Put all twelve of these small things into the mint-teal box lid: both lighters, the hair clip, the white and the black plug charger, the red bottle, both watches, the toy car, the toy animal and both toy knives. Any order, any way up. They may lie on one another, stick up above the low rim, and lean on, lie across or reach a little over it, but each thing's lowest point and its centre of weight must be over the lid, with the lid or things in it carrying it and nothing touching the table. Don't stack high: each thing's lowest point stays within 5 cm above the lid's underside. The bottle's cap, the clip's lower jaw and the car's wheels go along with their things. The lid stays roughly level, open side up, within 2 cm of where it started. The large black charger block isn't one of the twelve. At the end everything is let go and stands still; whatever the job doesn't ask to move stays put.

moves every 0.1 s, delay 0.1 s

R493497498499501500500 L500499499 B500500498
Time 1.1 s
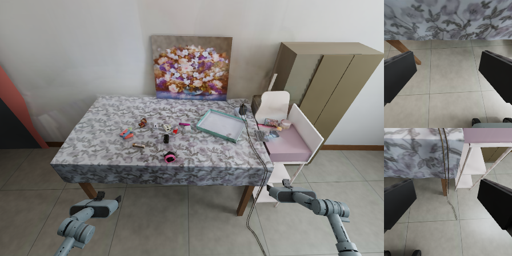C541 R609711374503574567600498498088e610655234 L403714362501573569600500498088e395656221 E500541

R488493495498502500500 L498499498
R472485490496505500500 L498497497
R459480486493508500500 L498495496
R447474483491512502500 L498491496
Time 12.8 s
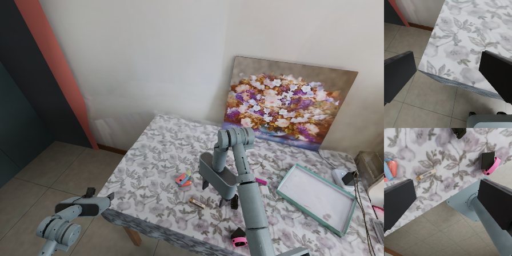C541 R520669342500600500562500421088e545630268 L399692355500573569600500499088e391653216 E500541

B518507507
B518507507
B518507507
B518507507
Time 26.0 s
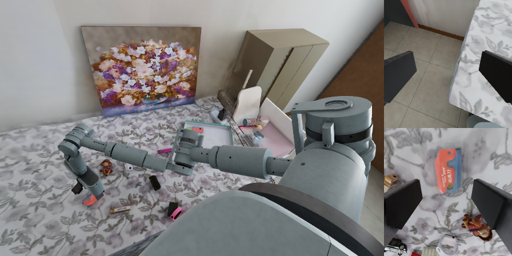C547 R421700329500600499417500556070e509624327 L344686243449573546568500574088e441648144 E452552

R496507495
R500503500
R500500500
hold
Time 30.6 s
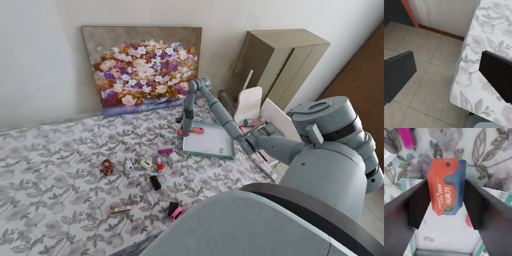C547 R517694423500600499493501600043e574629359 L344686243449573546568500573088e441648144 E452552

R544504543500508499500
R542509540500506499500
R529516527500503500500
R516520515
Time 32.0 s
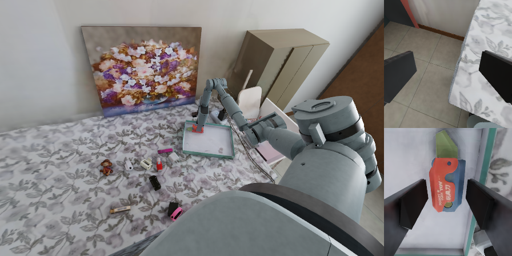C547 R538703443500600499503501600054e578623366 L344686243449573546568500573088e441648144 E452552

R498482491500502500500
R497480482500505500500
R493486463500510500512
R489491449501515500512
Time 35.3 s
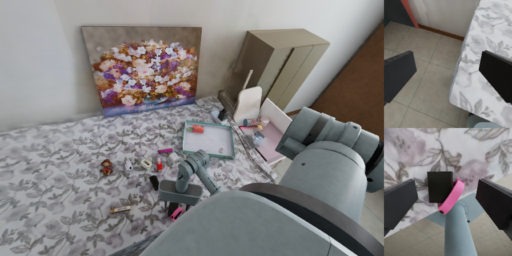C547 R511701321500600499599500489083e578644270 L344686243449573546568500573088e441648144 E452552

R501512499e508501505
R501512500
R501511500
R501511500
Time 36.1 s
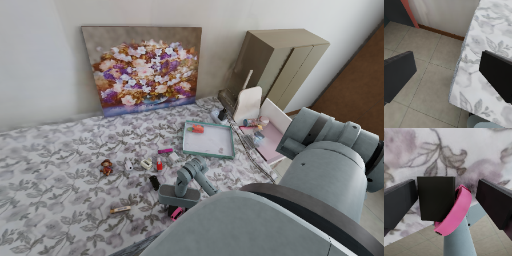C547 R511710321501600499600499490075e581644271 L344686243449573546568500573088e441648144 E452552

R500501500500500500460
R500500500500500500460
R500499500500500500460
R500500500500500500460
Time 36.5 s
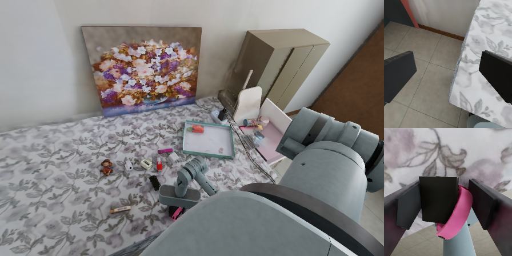C547 R511710321500600499600499490058e581644271 L344686243449573546568500573088e441648144 E452552

R500493500500500500506
R500485500
R500470506
R501458512
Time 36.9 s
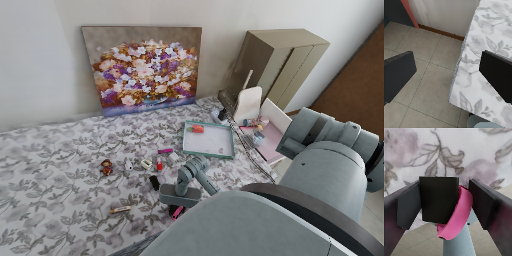C547 R512705321501600499600499491058e580644272 L344686243449573546568500573088e441648144 E452552

R503462529
R506470543
R508483557501499500500
R509494564
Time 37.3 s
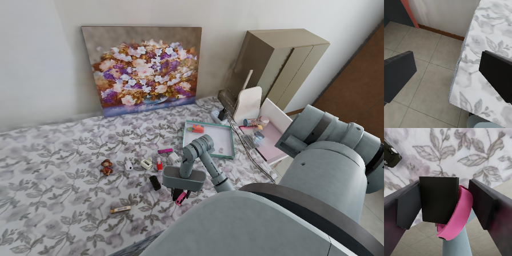C547 R514692334501600499600499492058e575647283 L344686243449573546568500573088e441648144 E452552

R511498567
R512498566501499501500
R512499566
R512499566
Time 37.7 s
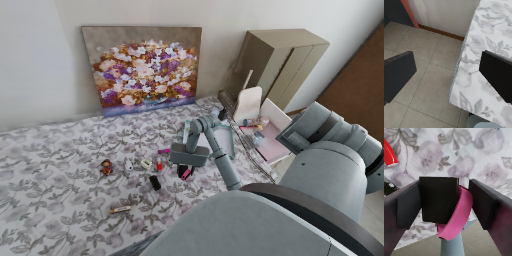C547 R518691361500600499600500494058e572648303 L344686243449573546568500573088e441648144 E452552

R511499566500499500500
R511498566
R512498566
R512499566500499500500
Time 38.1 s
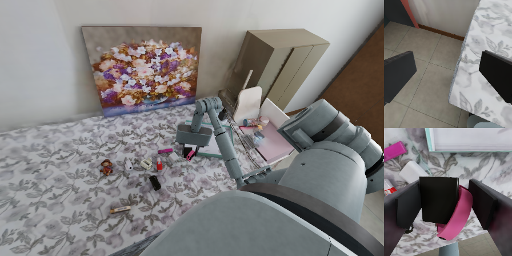C547 R523691388500600499600500495058e570645324 L344686243449573546568500573088e441648144 E452552

R511498566
R511498565
R511503562
R511507558501500500500
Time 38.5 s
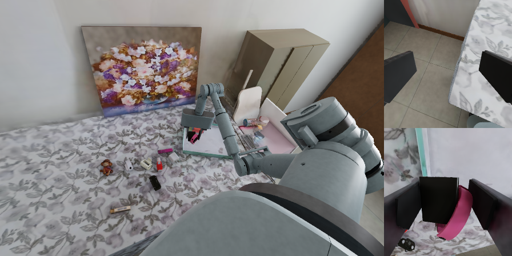C547 R528692415500600499600500496058e568639342 L344686243449573546568500573088e441648144 E452552

R507516539
R504525521
R501530508
R500531501
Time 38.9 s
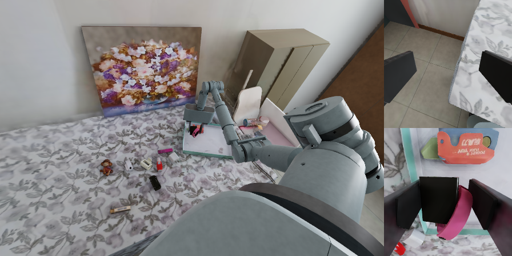C547 R531700430500600500600500496058e566634351 L344686243449573546568500573088e441648144 E452552

R500523499
R500514498
R500506500499499500514
R500502500499499500509
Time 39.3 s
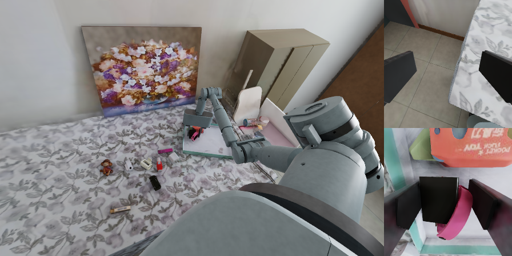C547 R530708430500600499600500496062e566634350 L344686243449573546568500573088e441648144 E452552

hold
hold
hold
hold
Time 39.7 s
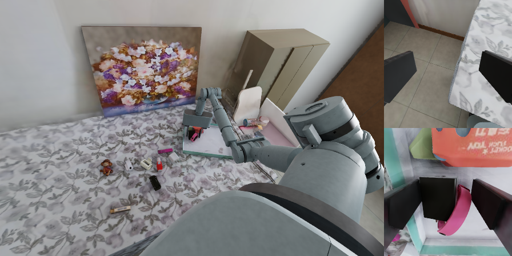C547 R530708430500600499600500497068e566634351 L344686243449573546568500573088e441648144 E452552

R500492500
R500484500
R499475500
R498468499
R483472491
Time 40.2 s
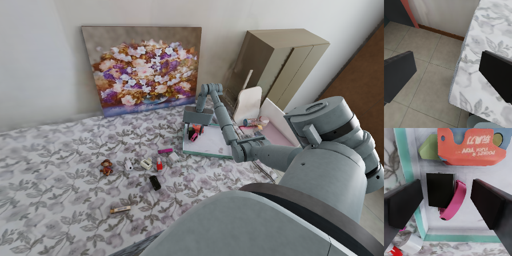C547 R530700429500600499600500497068e565634351 L344686243449573546568500573088e441648144 E452552

R468480482
R453489472501498500508
R444495468501497500508
R440499464500496501507
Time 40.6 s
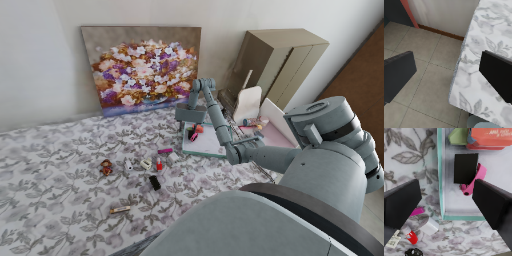C547 R516693421500600500600500498074e558635348 L344686243449573546568500573088e441648144 E452552

R440499464500496501500
R441500465500497500500
R441500465500497500500
R441500464500496501500
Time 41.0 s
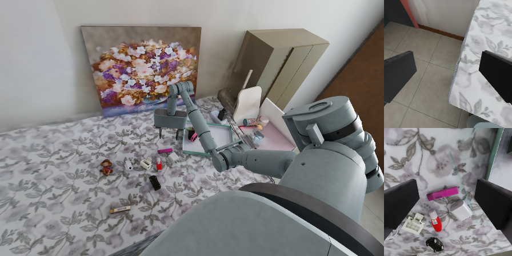C547 R491693407500600500600500503079e545636341 L344686243449573546568500573088e441648144 E452552

R440500464500496501500
R441500464500496501500
R441500464500496501500
R441501464500496500500
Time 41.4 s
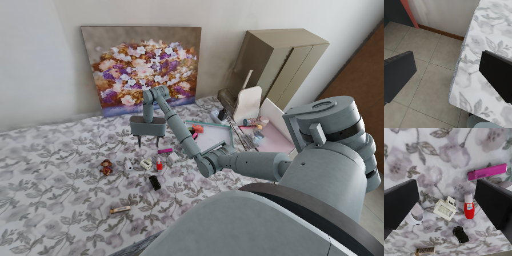C547 R467693392499600500600501508079e531633334 L344686243449573546568500573088e441648144 E452552

R440501464500496500500
R440502463500497501500
R441503464500497501500
R447505467
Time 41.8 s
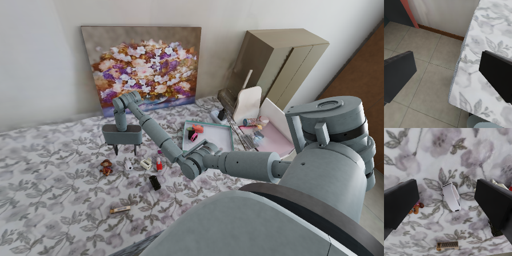C547 R442694377498600500599502512079e516627328 L344686243449573546568500573088e441648144 E452552

R452507470500498500500
R468509479
R482509488
R493506496
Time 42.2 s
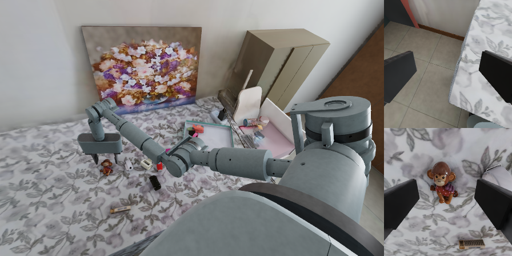C547 R425698366498600501599502515079e505619326 L344686243449573546568500574088e441648144 E452552

hold
hold
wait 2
R499504500500501501500
R498509501501503501500
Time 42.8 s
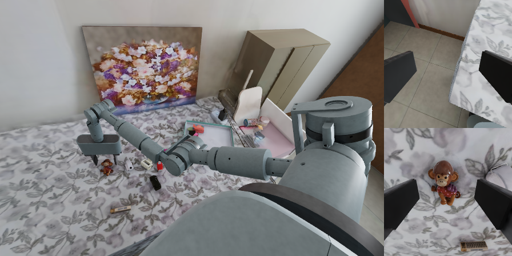C547 R425699366498600501599502514079e504618326 L344686243449573546568500573088e441648144 E452552

R497511502501504501500
R498512501500505502500
R499512500500503501500
R500512500
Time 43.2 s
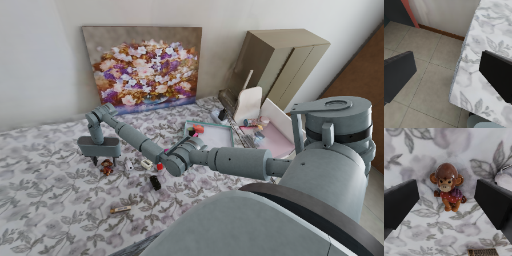C547 R423703367496600502600504509079e504618326 L344686243449573546568500573088e441648144 E452552

R500512500
R500511500
R500511500
R500510501
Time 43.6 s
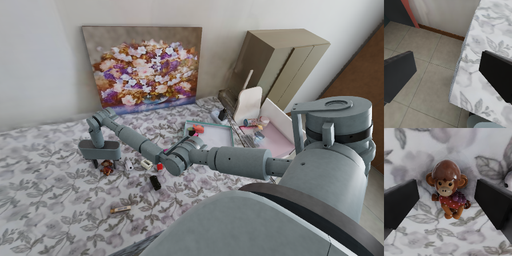C547 R423708366496600502600504509079e504618326 L344686243449573546568500573088e441648144 E452552

R500505500500500500460
R500502500500500500460
R501501500500500500460
R501500500500500500460
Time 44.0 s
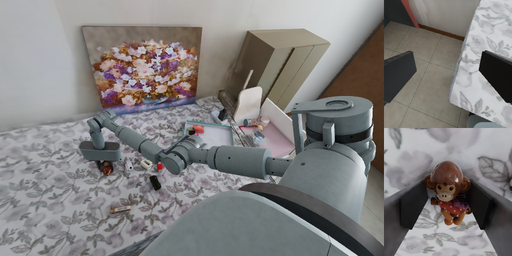C547 R423710366496600502600504509053e504617327 L344686243449573546568500573088e441648144 E452552

R500500500500500500460
R500500500500500500460
hold
R500493500500500500506
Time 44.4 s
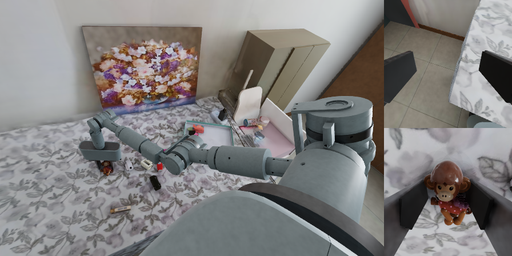C547 R423710366496600502600504509053e504618326 L344686243449573546568500573088e441648144 E452552

R500486500
R505470503500498500500
R511458506500496500500
R524464515500492501500
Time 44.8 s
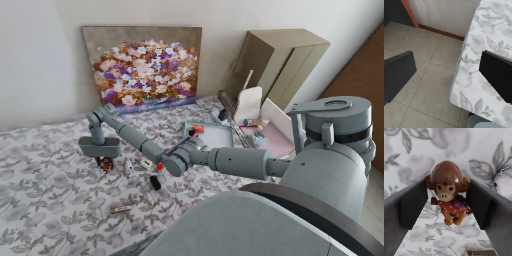C547 R424701367496600502599504510054e506620326 L344686243449573546568500573088e441648144 E452552

R537473522500490501500
R551487529501488500500
R556496532501486500500
R560502532500484500500
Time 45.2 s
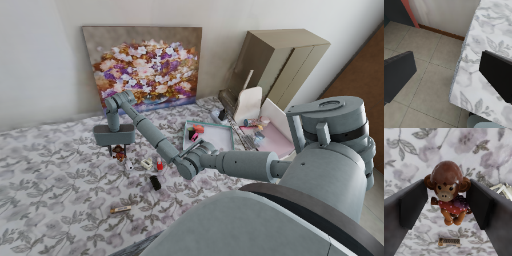C547 R441691377494600501596505528054e517627329 L344686243449573546568500573088e441648144 E452552

R559501533500483500500
R560501533500482499500
R560501533500481499500
R560501534501480500500
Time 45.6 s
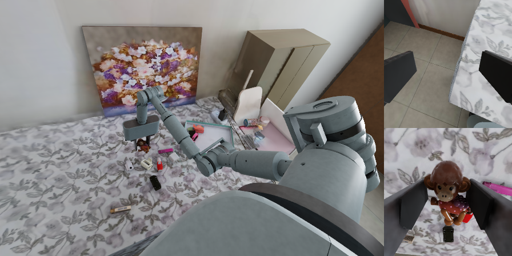C547 R465691390495600499585505553054e534634337 L344686243449573546568500573088e441648144 E452552

R559500533501480500500
R560500533500480500500
R560501533500480500500
R561501533500481499500
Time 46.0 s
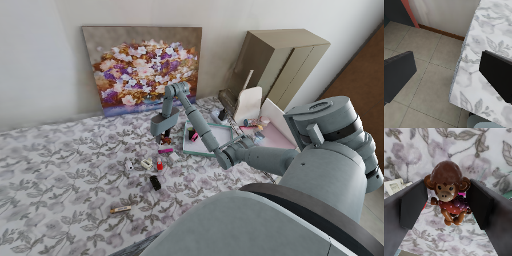C547 R489691404494600498563505577054e553635346 L344686243449573546568500573088e441648144 E452552

R560500533500480499500
R560500533501481500500
R561500532501482500500
R561500532500483499500
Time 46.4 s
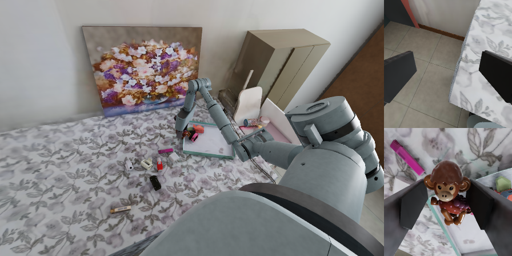C547 R514691417495600496537505593054e571632354 L344686243449573546568500573088e441648144 E452552

R560500533500484499500
R559499533500485500500
R560499532500486500500
R557504530500489499500
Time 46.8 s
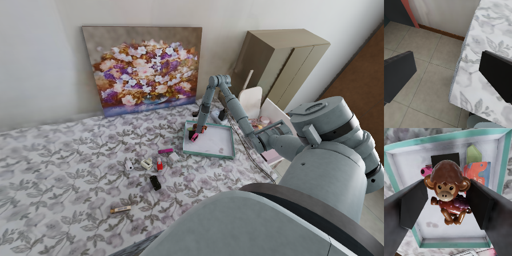C547 R539691430496600495513506599054e586626360 L344686243449573546568500573088e441648144 E452552

R554508529500492499500
R536518519500496500500
R520525511
R508531503
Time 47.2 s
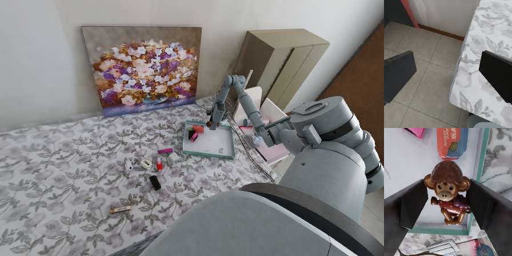C547 R557697441497600495503505600054e593621364 L344686244449573547568500573088e441648144 E452552

R502532500
R500523498
R499514498
R499507499500500500514
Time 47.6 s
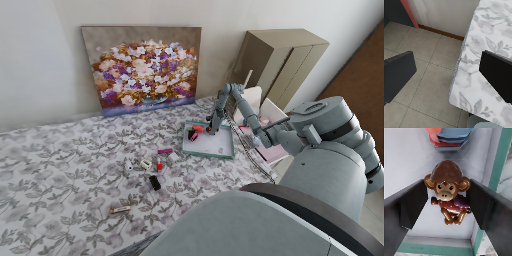C547 R559708441497600495503505600054e591622363 L344686243449573546568500573088e441648144 E452552

R499502500500500500509
hold
hold
hold
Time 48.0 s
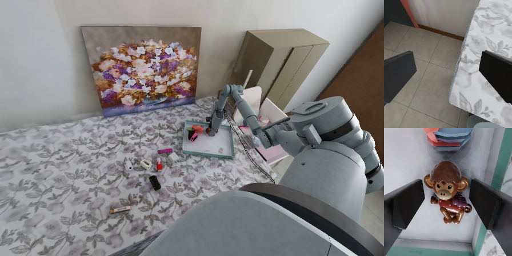C547 R558709441497600495503505600063e591622363 L344686243449573546568500573088e441648144 E452552

hold
R500493500
R500485500
R500475499
R499468498
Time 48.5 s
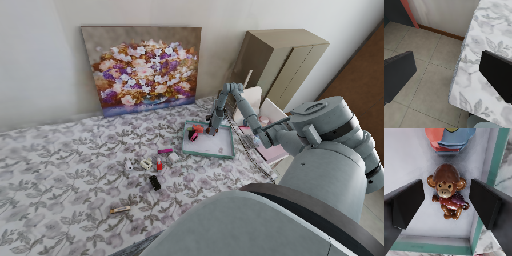C547 R558704441497600495503505600063e592622363 L344686243449573546568500573088e441648144 E452552

R488472486501503500500
R478479474501506500500
R468489461500509499500
R461495452500512499500
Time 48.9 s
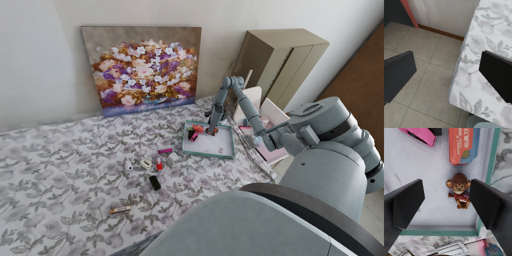C547 R552693433497600496510504599063e594624359 L344686243449573546568500573088e441648144 E452552

R458499449501513500500
R459501449501514500500
R459502448500516500500
R457501448500517500500
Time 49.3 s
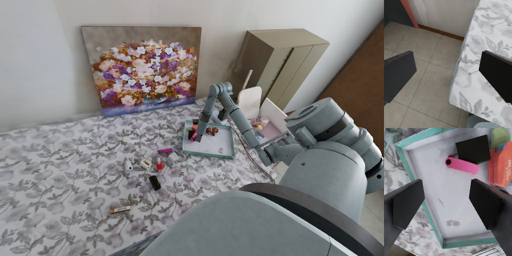C547 R534693412497600498532503595063e590633348 L344686243449573546568500573088e441648144 E452552

R457501448501517499500
R457500448501518499500
R457501448500517500500
R457501448500517500500
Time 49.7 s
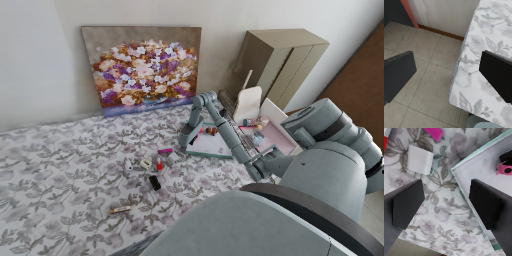C547 R517693391498600499557502582063e579641335 L344686243449573546568500573088e441648144 E452552

R457502448500517499500
R457503448500516499500
R457505447500514500500
R456506447500513500500
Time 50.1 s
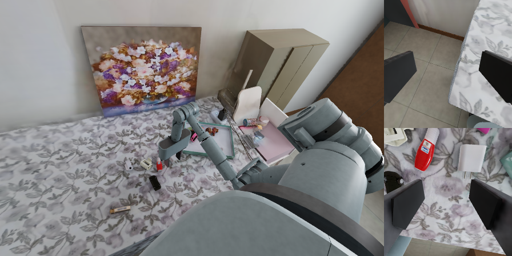C547 R500694370500600500576500565063e566646322 L344686243449573546568500573088e441648144 E452552

R461510453500510500500
R465513458499507500500
R479514473499504500500
R489513485
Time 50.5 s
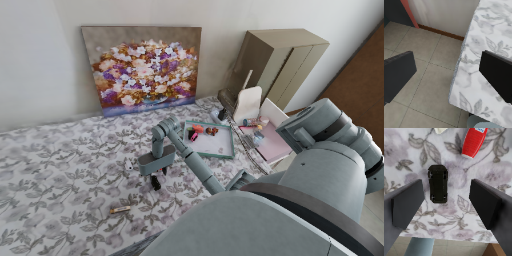C547 R485698351500600500584500554063e556647309 L344686243449573546568500573088e441648144 E452552

R497508495
R500502498
hold
hold
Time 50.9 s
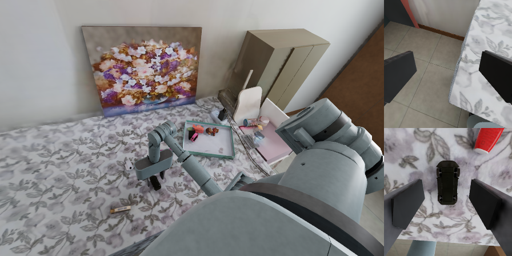C547 R484701349501600500584500554063e555648307 L344686243449573546568500573088e441648144 E452552

hold
R501504499500501500500
R502508498
R502511498500502500500
R502512498
R501512499500502500500
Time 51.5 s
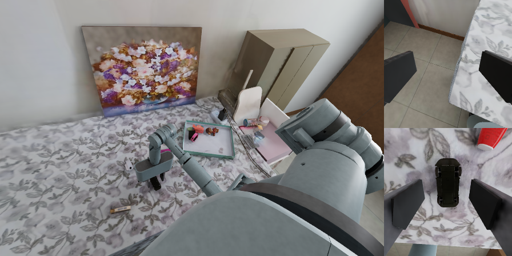C547 R484704349500600500585500552063e556648306 L344686243449573546568500573088e441648144 E452552

R501511499
R501510499
R500510500
R500506500500500500460
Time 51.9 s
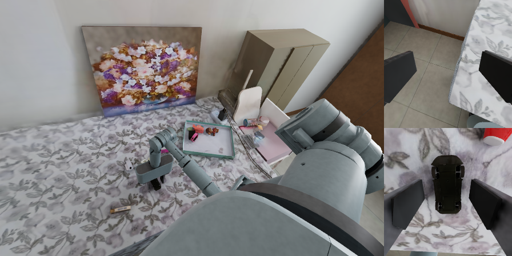C547 R484709348500600500586500551063e557648304 L344686243449573546568500573088e441648144 E452552

R501502499500500500460
R500500500500500500460
R500500500500500500466
R500500500500500500466
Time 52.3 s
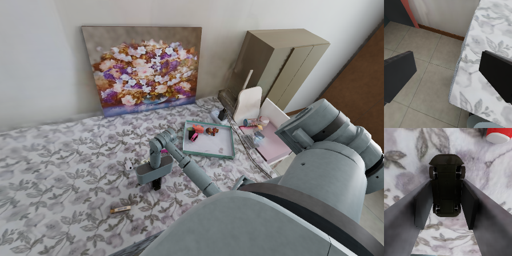C547 R484710348500600500586500551035e557648304 L344686243449573546568500573088e441648144 E452552

R500500500500500500466
R500493500500500500506
R500486500
R503474503
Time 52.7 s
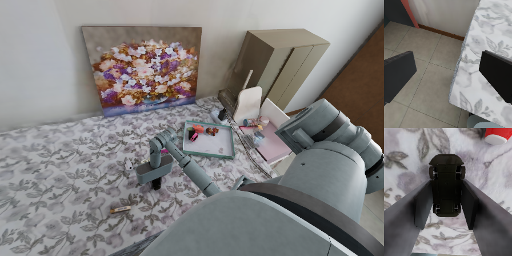C547 R484708348500600500586500551035e557648304 L344686243449573546568500573088e441648144 E452552

R506464505
R520469515500503500500
R535477524500506500500
R548488531501508500500
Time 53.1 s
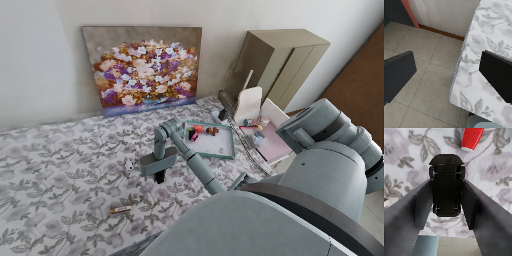C547 R490696352500600499588500548035e559648308 L344686243449573546568500573088e441648144 E452552

R553496534501508500500
R556500535500510499500
R556500535500511500500
R556500535500511500500
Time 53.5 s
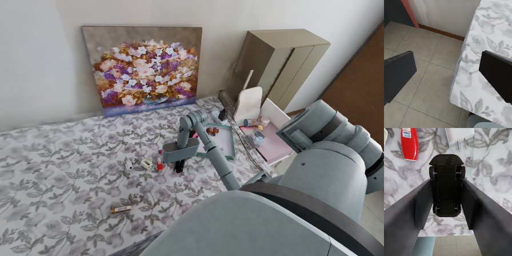C547 R512694366500600500593500536035e571648312 L344686243449573546568500573088e441648144 E452552

R556500535500511499500
R556500534500511499500
R556500534500512500500
R556501535500512500500
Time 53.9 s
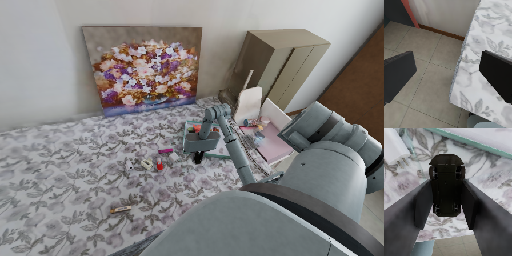C547 R535694380500600499598500520035e583646316 L344686243449573546568500573088e441648144 E452552

R556500534500511500500
R556500534500510500500
R556500534500509499500
R555502534500508499500
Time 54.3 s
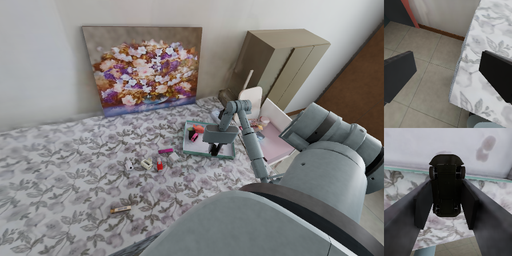C547 R558694395500600499600500505035e594643321 L344686243449573546568500573088e441648144 E452552

R554504534500507500500
R541512525500504500500
R529519517
R515525507
